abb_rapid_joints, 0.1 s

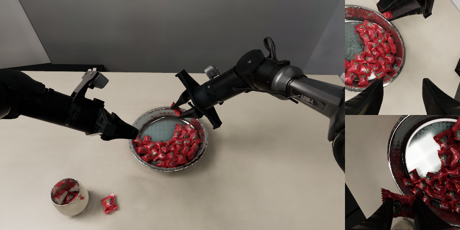R joints 19 116 -86 49 51 25, 409 -24 139, 17 66 -74, -48 -60 -64, 23. L joints 0 91 -60 -59 61 60, 306 92 185, 15 -76 -63, -67 -55 51, 44. Camera 2 -6 581, 66 0 -75, 1 -100 1
T_ROB_R: MoveAbsJ [19.2,115.5,-86.0,49.0,51.1,25.1], vmax, fine, tool0;
T_ROB_R: g_MoveTo 23.0;
T_ROB_L: MoveAbsJ [-0.3,91.4,-60.0,-59.0,60.9,60.4], vmax, fine, tool0;
T_ROB_L: g_MoveTo 44.1;

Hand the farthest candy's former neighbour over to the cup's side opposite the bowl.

T_ROB_R: MoveAbsJ [16.4,113.5,-81.5,61.7,54.9,21.5], vmax, fine, tool0;
T_ROB_R: g_MoveTo 0.0;
T_ROB_L: MoveAbsJ [1.3,94.4,-60.6,-68.9,62.4,63.5], vmax, fine, tool0;
T_ROB_L: g_MoveTo 44.0;
